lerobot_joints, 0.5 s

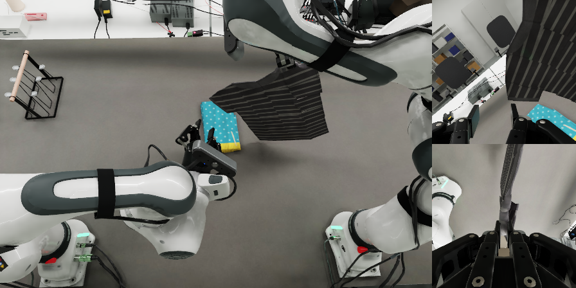R joints 18 19 49 -62 -33 49 -37, 360 -204 542, -1 -51 -86, 100 -1 -1, 11. L joints -49 -7 -35 -133 81 115 -87, 265 11 385, 94 -15 -30, -30 -77 -57, 45. Camera -66 -7 1043, 39 -2 -92, -3 -100 1
{"right_j1.pos": 17.8, "right_j2.pos": 18.6, "right_j3.pos": 48.6, "right_j4.pos": -62.2, "right_j5.pos": -32.8, "right_j6.pos": 48.6, "right_j7.pos": -36.5, "right_grip.pos": 13, "left_j1.pos": -49.3, "left_j2.pos": -7.5, "left_j3.pos": -34.9, "left_j4.pos": -133.5, "left_j5.pos": 81.3, "left_j6.pos": 114.8, "left_j7.pos": -87.1, "left_grip.pos": 51}

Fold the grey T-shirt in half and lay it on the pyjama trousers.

{"right_j1.pos": 17.4, "right_j2.pos": 17.9, "right_j3.pos": 48.7, "right_j4.pos": -63.0, "right_j5.pos": -32.7, "right_j6.pos": 48.8, "right_j7.pos": -36.8, "right_grip.pos": 0, "left_j1.pos": -49.3, "left_j2.pos": -7.5, "left_j3.pos": -34.5, "left_j4.pos": -133.5, "left_j5.pos": 81.4, "left_j6.pos": 115.2, "left_j7.pos": -87.1, "left_grip.pos": 50}
